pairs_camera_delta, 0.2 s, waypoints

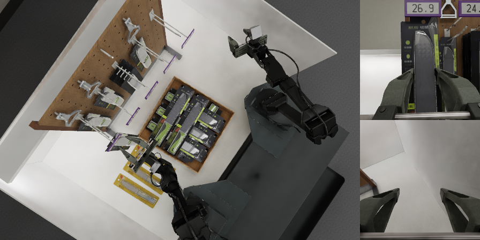R 247 -362 1184, -41 -69 60, 89 -44 12, 69. L -210 90 1061, -74 -56 -38, 59 -80 3, 38. Camera 1436, 0 -5 -100

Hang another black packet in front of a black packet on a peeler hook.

R: position x=+0 y=+0 z=+0 rotation rx=+0.0 ry=-0.1 rz=+0.0 grip=+1 | L: position x=-7 y=-1 z=-1 rotation rx=-0.3 ry=-0.5 rz=-0.2 grip=-38
